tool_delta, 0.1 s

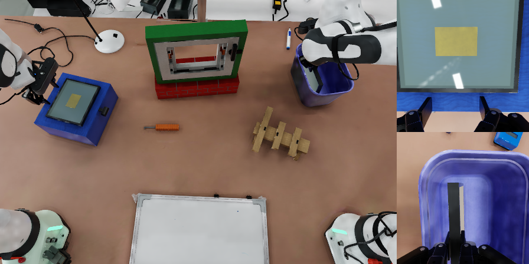R 456 798 601, 20 98 5, 97 -20 15, 15. L -543 803 479, 4 100 1, -25 2 -97, 70. Camera 927, 1 93 38, 100 -1 0

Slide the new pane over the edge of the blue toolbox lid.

R500500500500500500485 L492502509498496500499
